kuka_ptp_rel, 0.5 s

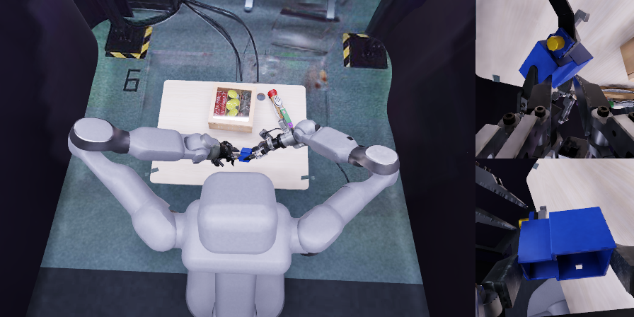R joints 18 40 -85 88 87 -23 -48, 374 -30 125, -24 82 -51, 70 -22 -68, 74. L joints -50 -49 105 -125 85 -23 10, 368 6 171, 22 -52 -83, 91 42 -3, 21. Camera -40 0 1374, 30 1 -95, 4 -100 0

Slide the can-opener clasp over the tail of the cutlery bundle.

R: PTP_REL {A1 -0.28, A2 -0.14, A3 0.39, A4 0.13, A5 -26.54, A6 31.77, A7 -2.29}
R: GRIP(33.7)
L: PTP_REL {A1 0.29, A2 -2.59, A3 0.33, A4 4.54, A5 7.38, A6 -0.59, A7 -10.13}
L: GRIP(20.3)
